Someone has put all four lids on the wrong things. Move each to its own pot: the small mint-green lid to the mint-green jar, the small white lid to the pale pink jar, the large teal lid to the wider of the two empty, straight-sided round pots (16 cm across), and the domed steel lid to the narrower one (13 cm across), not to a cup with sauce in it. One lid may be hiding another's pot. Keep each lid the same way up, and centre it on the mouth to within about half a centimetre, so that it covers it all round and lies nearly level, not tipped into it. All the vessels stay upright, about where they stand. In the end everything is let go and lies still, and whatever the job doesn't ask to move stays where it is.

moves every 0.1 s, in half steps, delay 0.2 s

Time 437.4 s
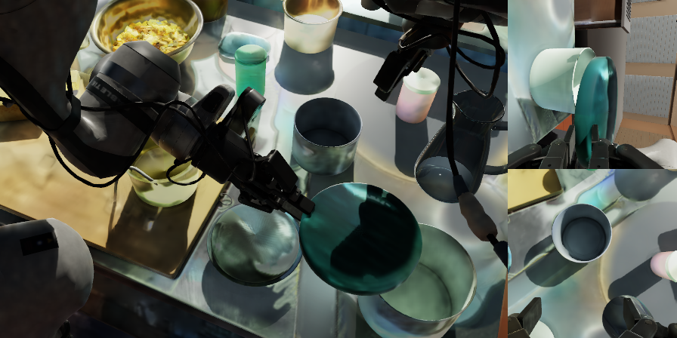C553 R557644399488599512569500572089e567544276 L522658346583534455531406486022e437536315

L556482477
L541480487
L530480494
L524480499
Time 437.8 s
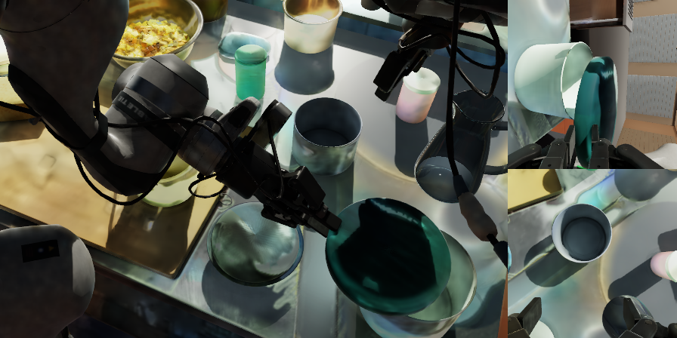C553 R557644399488599512569500572089e567544276 L530658341582535455532407484022e441535312

L522480501
L522478501
L522478499
L520478500
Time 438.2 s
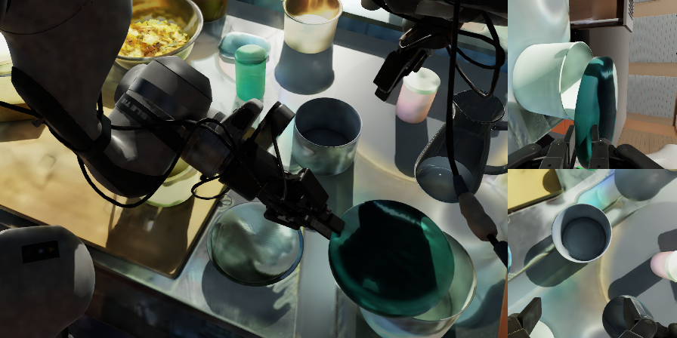C553 R557644399488599512569500572089e567544276 L530658340582536456532407484022e441535311

L516480502
L510484503
L504488502
L500492500
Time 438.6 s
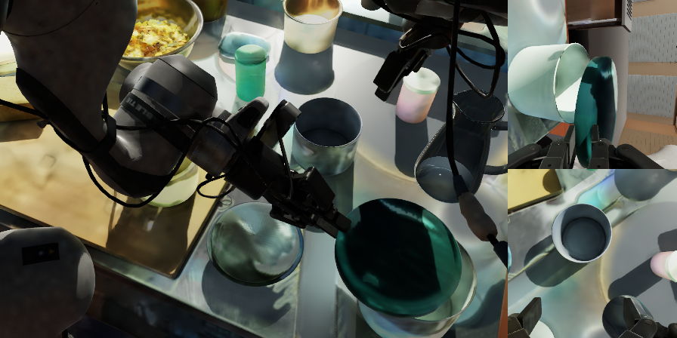C553 R557644399488599512569500572089e567544276 L533657340582535456531406483022e442535310

L498496500
hold
hold
hold
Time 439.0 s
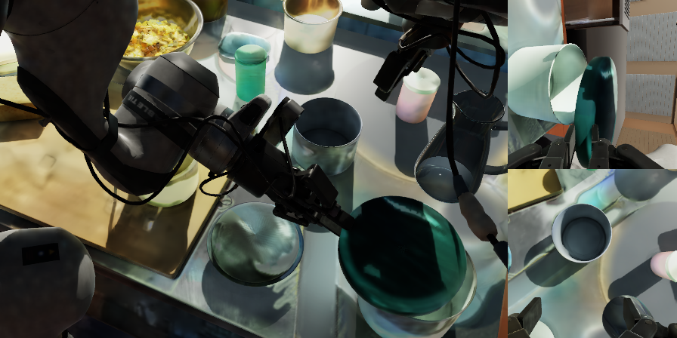C553 R557644399488599512569500572089e567544276 L533656340582534455530406483022e442535310

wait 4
L514512500
L529524503
L551540506
L570556510
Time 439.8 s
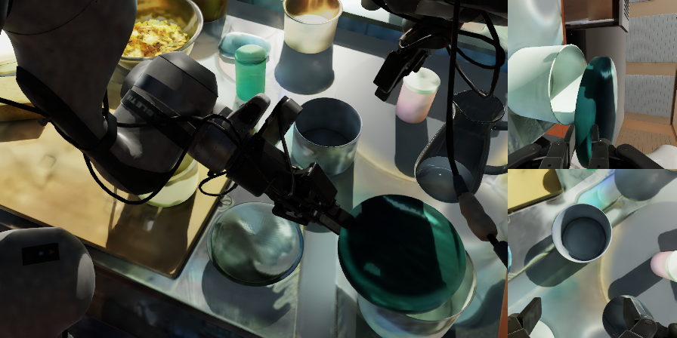C553 R557644399488599512569500572089e567544276 L533655340583534455530406484022e441535311

L572564512
L568566510
L548564510
L531560508
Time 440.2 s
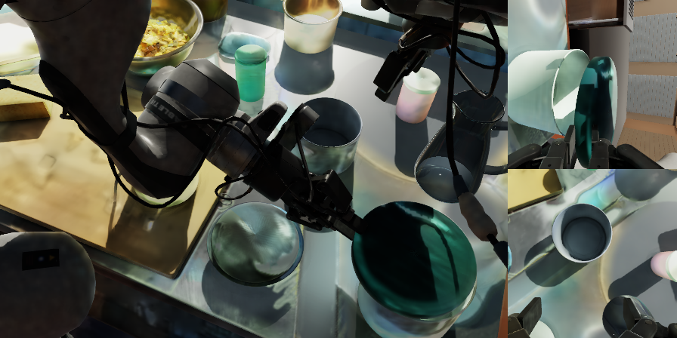C553 R557644399488599512569500572089e567544276 L540661341582536455532407484022e439538322

L517554508
L511550507
L508538503
L506530501
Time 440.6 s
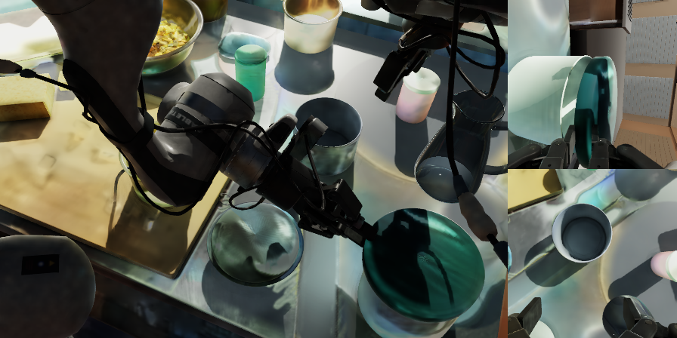C553 R557644399488599512569500572089e567544276 L544668342583533455530406487022e438544335

L506522501506504501490
L504520502506504501490
L502520500506504503490
L502520500506504503490
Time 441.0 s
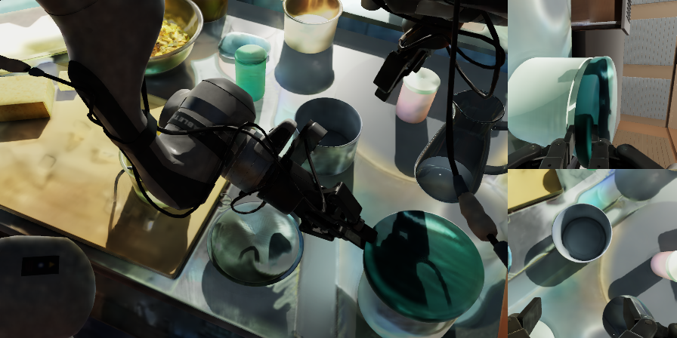C553 R557644399488599512569500572089e567544276 L545669342584532455529405488022e437546339

L502516500506504501490
L502510500
L500506500
L498506500
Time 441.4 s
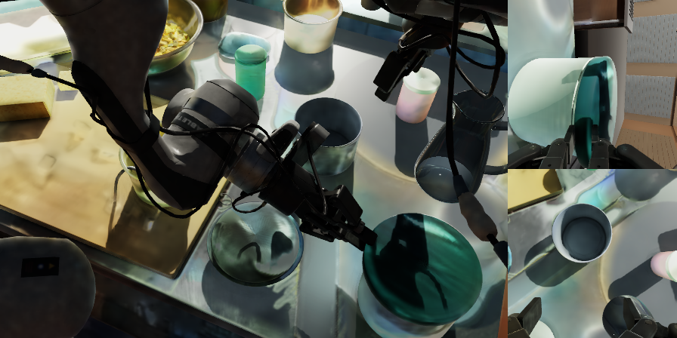C553 R557644399488599512569500572089e567544276 L545671342583534455530406485022e438546340

L496504500
L496504500
L496504500
L496504500
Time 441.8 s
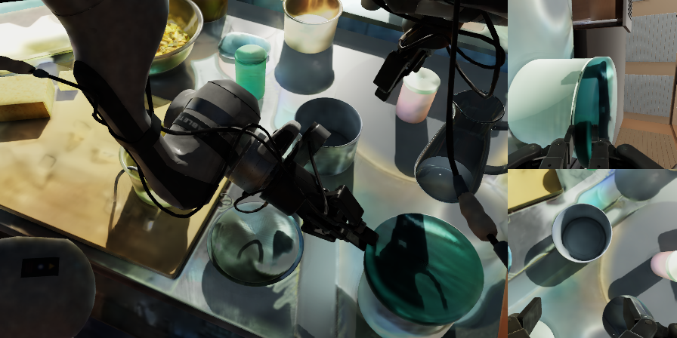C553 R557644399488599512569500572089e567544276 L546671342583533454529406484022e437547341

L496504500
L496504500
L496504500
L496504500
L498506500
L498506502
L500506502
L500504502
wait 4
L500502502500498502519
L500502502500498502519
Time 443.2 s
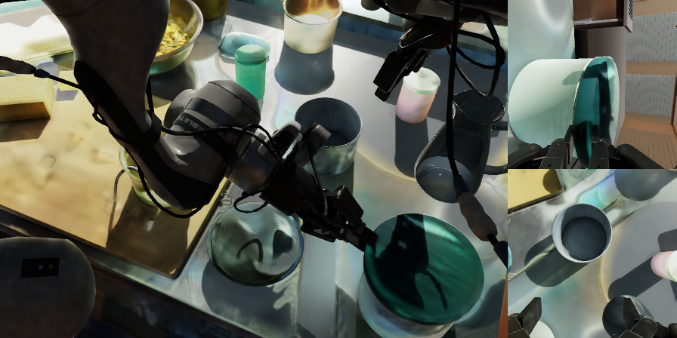C553 R557644399488599512569500572089e567544276 L545671342582534455530406484022e438547341

L500502502500498500519
L505488493496500497509
L507484493493500495500
L507484493493500495500
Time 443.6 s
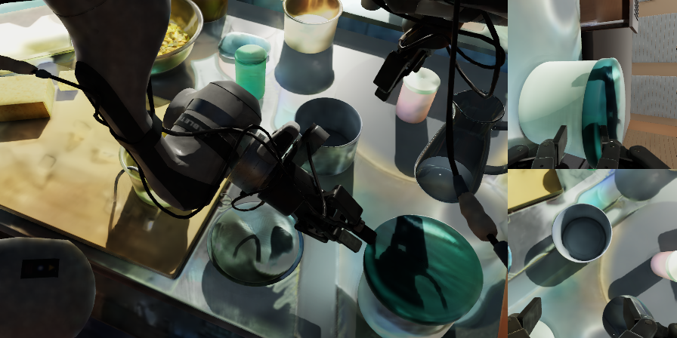C553 R557644399488599512569500572089e567544276 L544674343582537456532407482041e438547341

L507484493493500495500
L507484495493500495500
L504488498
L502492502
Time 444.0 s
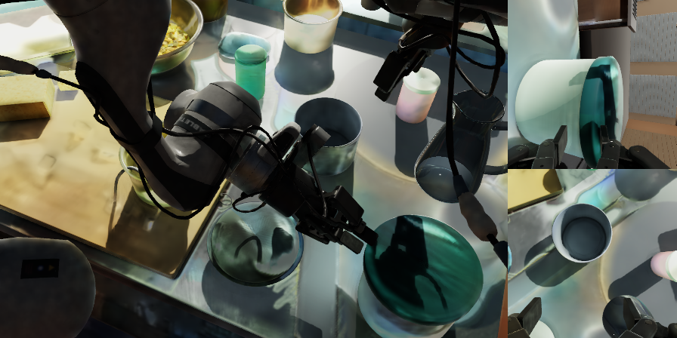C553 R557644399488599512569500572089e567544276 L545673342582536455531407483040e438547341

L500494504
L501496506
L501498506
L501498506
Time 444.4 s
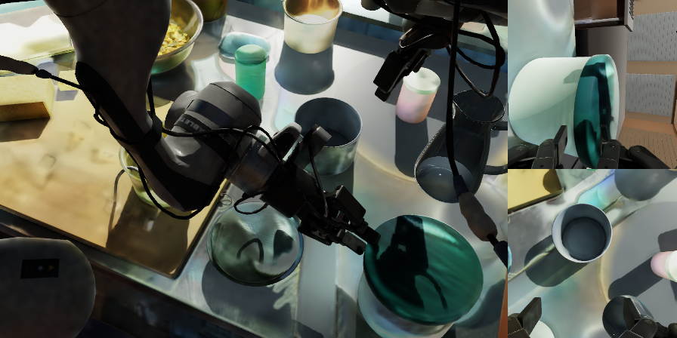C553 R557644399488599512569500572089e567544276 L545672342582534454530406484040e438547341

hold
hold
hold
hold
